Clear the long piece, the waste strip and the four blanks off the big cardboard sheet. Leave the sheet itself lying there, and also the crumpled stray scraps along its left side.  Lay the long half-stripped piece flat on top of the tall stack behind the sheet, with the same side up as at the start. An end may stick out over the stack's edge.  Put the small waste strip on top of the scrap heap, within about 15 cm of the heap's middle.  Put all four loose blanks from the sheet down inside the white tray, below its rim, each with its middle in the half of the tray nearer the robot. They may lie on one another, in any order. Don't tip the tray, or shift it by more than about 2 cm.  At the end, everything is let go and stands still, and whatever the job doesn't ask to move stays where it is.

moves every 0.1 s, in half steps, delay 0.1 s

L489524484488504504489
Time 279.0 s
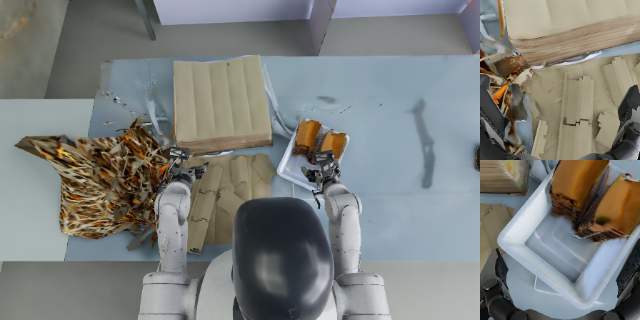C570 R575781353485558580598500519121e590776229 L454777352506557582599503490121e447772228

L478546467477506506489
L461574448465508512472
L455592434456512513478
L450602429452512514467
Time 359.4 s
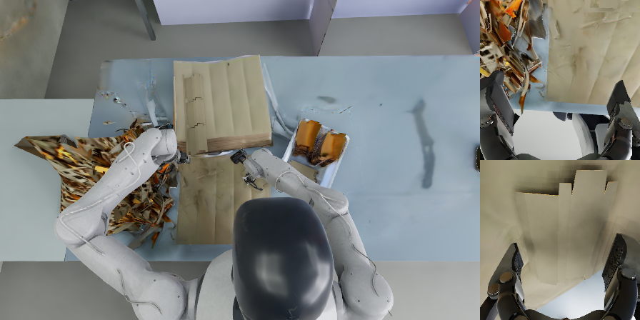C570 R516833352495600506577500564091e572741297 L439778347495600508599504511100e398699276

R501512496
R502512498
R500500500
hold
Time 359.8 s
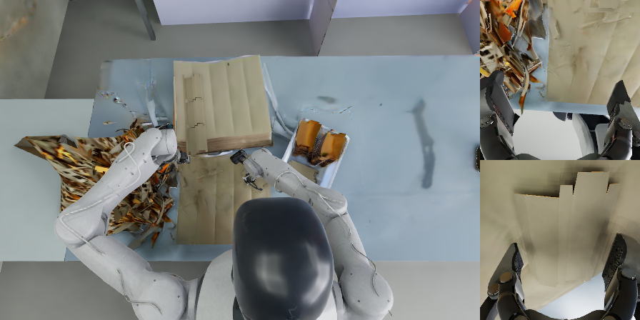C570 R515833352495600506576500565091e571741297 L439778347495600508599504511100e398699276

hold
hold
R500502500500500500479
R500502500500500500479
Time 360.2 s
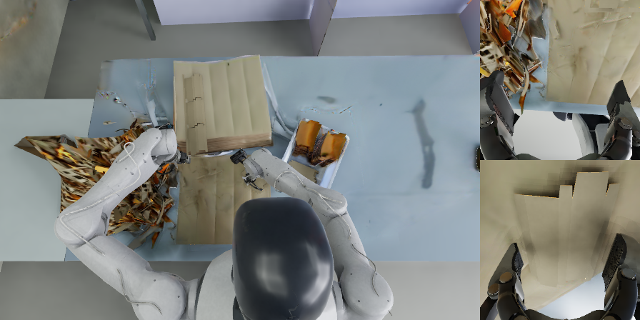C570 R515833352495600506577500564087e571741297 L439778347495600508599504511100e398699276

R504504499500500500487
R506504499500500498494
R506504499500500498494
R506504499500500500494
R504492499500500500504
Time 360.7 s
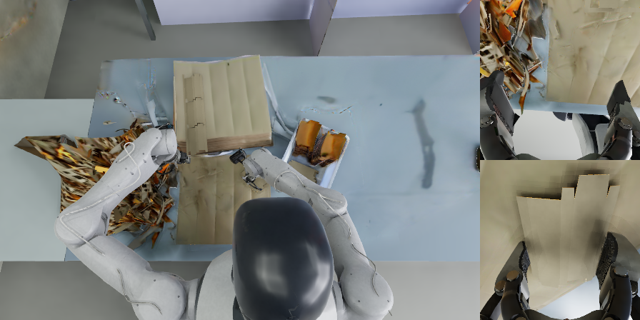C570 R515833352495600506576500565076e571740297 L439778347495600508599504511100e398699276

R504480499
R498448500
R496424503
R495444507
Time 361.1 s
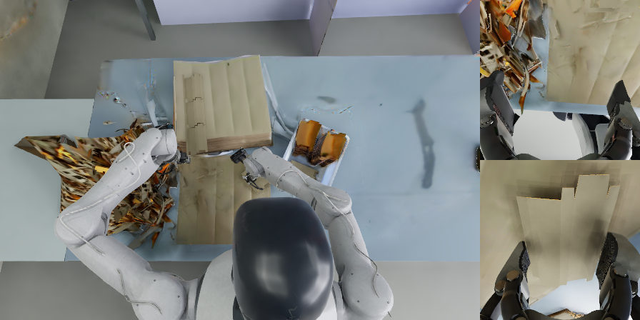C570 R516827351496600505577500564076e574739298 L439778347495600508599504511100e398699276

R497478507
R498496500
R496498499
R496498499
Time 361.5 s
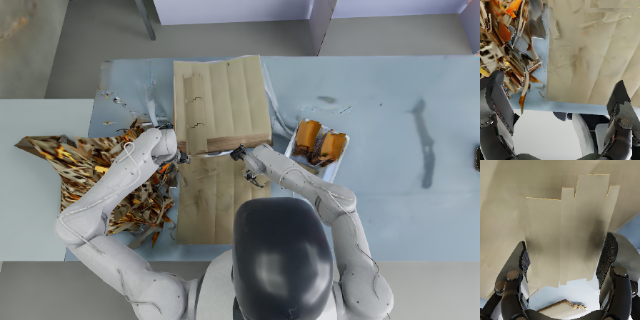C570 R516822352495600506576500564076e577736300 L439778347495600508599504511100e398699276

R496498499
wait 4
R502472500500500500507
R504444499
R522426509502490502500
R538424510502482502500
R571438513502478500500
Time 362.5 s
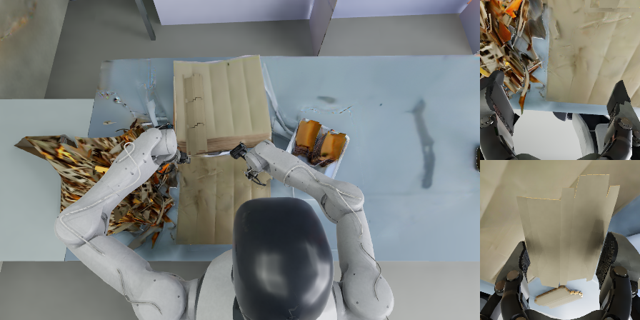C570 R517811351494600505573501568076e583732301 L439778347495600508599504511100e398699276

R593452513502474502500e591456499
R618476515502474502500e603460487
R632490517504472499500
R636500512504472499500
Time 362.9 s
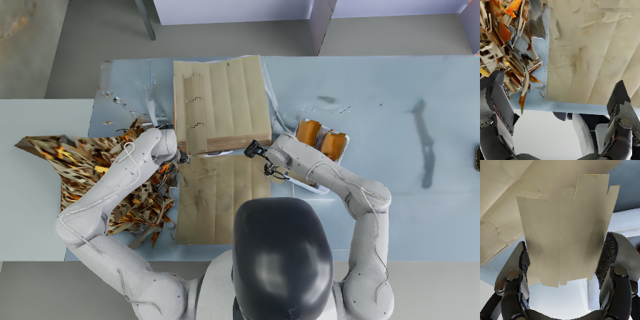C570 R535803353491599505557501582076e600725300 L439778347495600508599504511100e398699276

R634502513502472502500
R623506510502480500500
R613510510502488498500
R578520504500494500500
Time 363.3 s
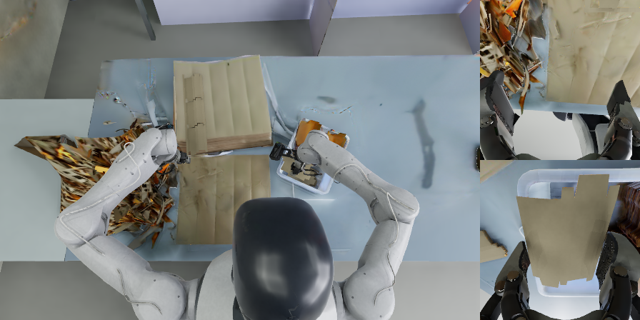C570 R559804355489599505540500592076e615722293 L439778347495600508599504511100e398699276

R554530505
R532558499
R522582496
R513590492
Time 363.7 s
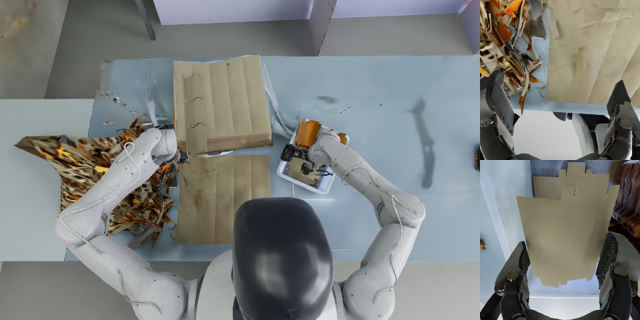C570 R569811357488599506539499592076e619724291 L439778347495600508599504511100e398699276

R505584493
R503564493
R503546493
R503524495498500498514
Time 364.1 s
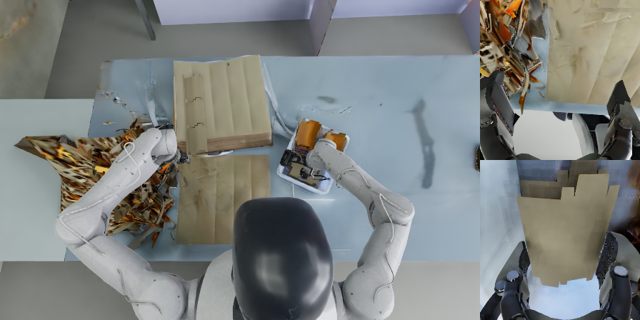C570 R569825356489599505539499592076e615729291 L439778347495600508599504511100e398699276

R503512495498500498510
R502506498500498500505
R503504495
R503504495
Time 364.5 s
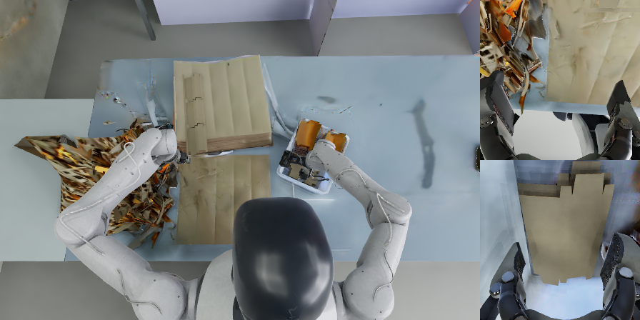C570 R569826356489599505539500592086e614730291 L439778347495600508599504511100e398699276

R503506495
R504504497
hold
hold
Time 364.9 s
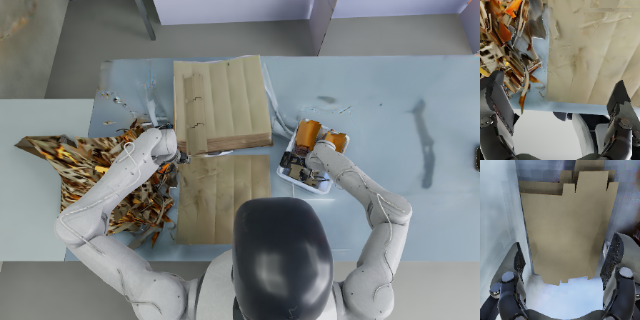C570 R569827356489599505538500592086e615730291 L439778347495600508599504511100e398699276

hold
R500476500
R500450500
R497410507
R497386509
R497378505
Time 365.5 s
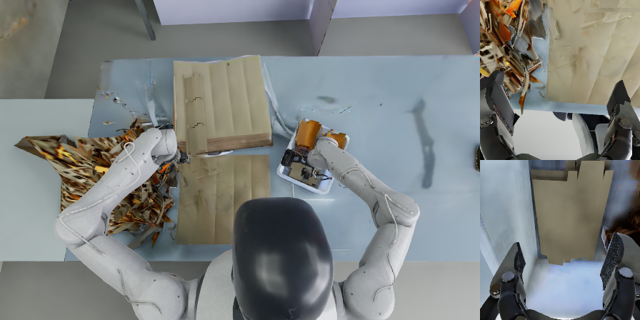C570 R570816354490599503538501592086e618726290 L439778347495600508599504511100e398699276

R497380496
R498404490
R498428488
R499462492
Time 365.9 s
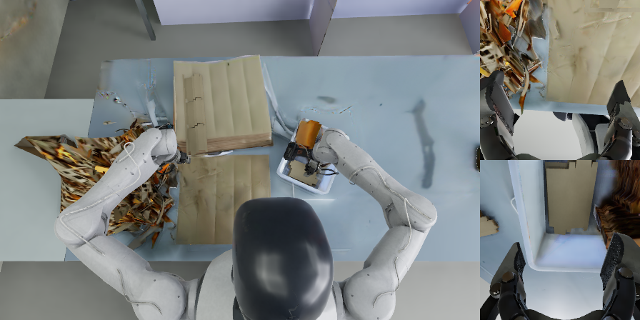C570 R570796352489599504538500592086e624718288 L439778347495600508599504511100e398699276

R498482500
R498494502
R498494502
R498494502
R496494503
R498496500
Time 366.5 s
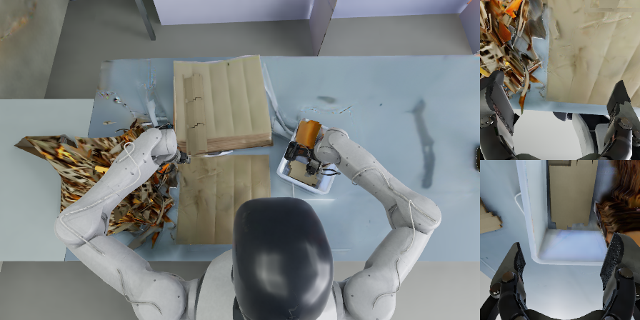C570 R570793352489599505538500592086e625717287 L439778347495600508599504511100e398699276

hold
hold
hold
hold
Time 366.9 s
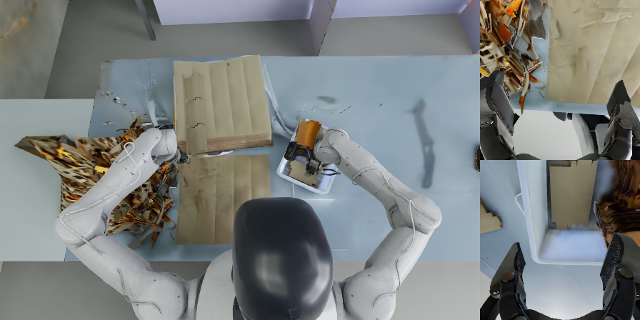C570 R570792352489599505538500592086e625717287 L439778347495600508599504511100e398699276

hold
hold
hold
hold
